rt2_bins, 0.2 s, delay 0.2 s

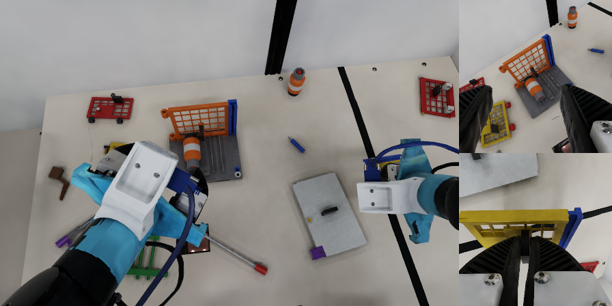R 278 -343 118, 42 -9 -90, 91 -2 42, 8. L 301 42 268, 75 -31 -59, -52 -82 -23, 61. Camera 119 -21 686, 41 -5 -91, -13 -99 0

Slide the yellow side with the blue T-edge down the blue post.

0 133 147 134 148 124 125 255 122 114 126 129 125 119 95
